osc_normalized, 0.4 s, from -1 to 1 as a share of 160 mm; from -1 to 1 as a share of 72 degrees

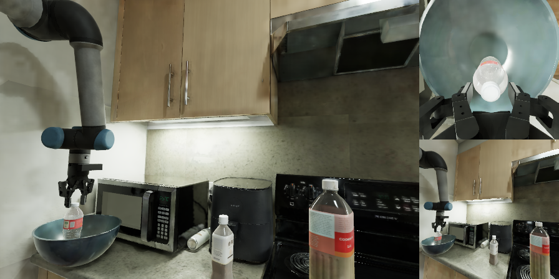R 556 310 211, -1 0 -100, -100 0 1, 51. Camera -27 -488 412, 93 37 8, 36 -93 3

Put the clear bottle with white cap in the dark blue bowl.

[0.002, 0.002, 0.220, 0.000, 0.000, 0.000, -0.20]
